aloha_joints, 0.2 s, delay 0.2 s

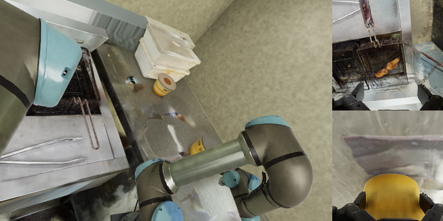R joints -3 -64 117 -141 -45 -93, 300 -768 49, 70 1 -71, -1 100 0, 88. L joints 73 -126 112 -104 -82 -15, 380 311 418, 47 1 -88, -3 100 0, 88. Camera -49 207 776, 53 -61 -58, -23 -77 60
[1.278, -2.194, 1.963, -1.821, -1.434, -0.270, 1.00, -0.045, -1.119, 2.046, -2.462, -0.794, -1.630, 1.00]

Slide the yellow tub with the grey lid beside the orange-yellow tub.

[1.278, -2.194, 1.963, -1.821, -1.434, -0.270, 1.00, 0.130, -1.038, 1.969, -2.637, -0.800, -1.387, 1.00]
